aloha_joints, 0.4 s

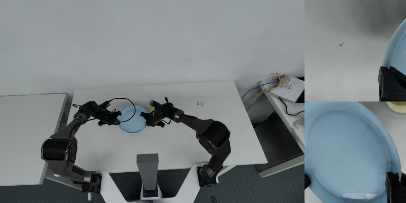R joints 40 98 -65 19 40 50, 274 -7 124, 15 40 -90, -34 -84 -43, 3. L joints -8 91 -56 -30 55 -4, 292 164 127, 9 -43 -90, 19 -88 44, 4. Camera -160 -26 998, 55 -1 -83, -5 -100 -2
[-0.134, 1.589, -0.980, -0.529, 0.953, -0.070, 0.03, 0.697, 1.715, -1.132, 0.327, 0.696, 0.867, 0.03]

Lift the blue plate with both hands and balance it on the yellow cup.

[-0.372, 1.782, -1.265, -0.480, 0.916, -0.353, 0.01, 0.367, 1.678, -1.102, 0.470, 0.791, 0.461, 0.00]
